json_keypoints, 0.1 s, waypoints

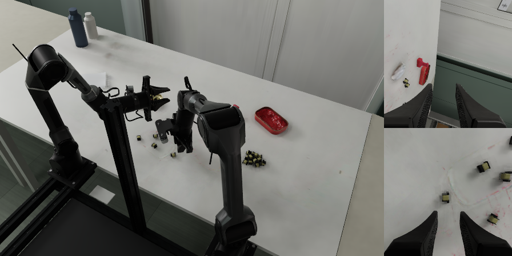R 234 14 51, -5 15 -99, 67 74 8, 32. L 328 124 166, 86 -48 -18, 26 12 96, 33. Camera -400 -388 925, 60 33 -72, 49 -87 0
{"right": {"points": [240.3, -3.8, 169.9, 216.8, -4.8, 49.4, 251.6, 33.4, 53.4]}, "left": {"points": [225.0, 181.7, 187.0, 335.2, 127.4, 191.6, 321.2, 120.9, 140.5]}}

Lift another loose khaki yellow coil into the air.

{"right": {"points": [234.9, 0.5, 159.0, 211.3, -0.9, 38.5, 246.2, 37.7, 42.5]}, "left": {"points": [225.3, 182.3, 187.4, 335.5, 127.8, 192.4, 321.5, 121.4, 140.8]}}
